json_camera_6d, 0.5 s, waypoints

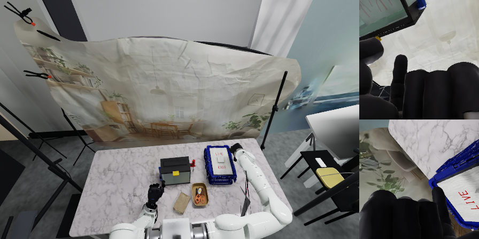R 438 275 1257, 22 69 69, 0 71 -70, 61, tips -36 -116 203, -23 -193 201, -30 -137 94, -13 -136 82, 2 -128 80. L -120 448 1128, 43 -27 86, -7 -96 -26, 27, tips -32 150 185, -23 175 182, -29 139 86, -18 136 76, 1 131 70. Camera 1337, -2 -70 -71
{"right": {"position": [0.438, 0.275, 1.257], "rotation": [0.976, -0.155, -0.152, 0.003, 0.711, -0.703], "gripper": 0.061, "thumb": [-0.036, -0.116, 0.203], "index": [-0.023, -0.193, 0.201], "middle": [-0.030, -0.137, 0.094], "ring": [-0.013, -0.136, 0.082], "little": [0.002, -0.128, 0.080]}, "left": {"position": [-0.120, 0.448, 1.128], "rotation": [-0.899, -0.057, 0.434, -0.066, -0.962, -0.264], "gripper": 0.027, "thumb": [-0.032, 0.150, 0.185], "index": [-0.023, 0.175, 0.182], "middle": [-0.029, 0.139, 0.086], "ring": [-0.018, 0.136, 0.076], "little": [0.001, 0.131, 0.070]}}

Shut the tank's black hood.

{"done": true}
